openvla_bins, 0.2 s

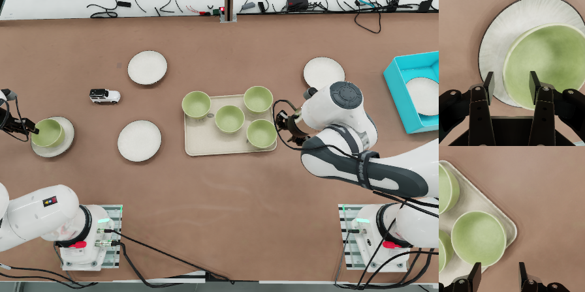R 225 -40 900, -12 19 98, 69 72 -5, 46. L -749 -56 1044, 21 32 92, 98 -7 -20, 45. Camera 1038, -2 -32 -95

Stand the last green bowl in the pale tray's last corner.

128 128 128 128 128 128 130 129 130 132 128 128 128 131
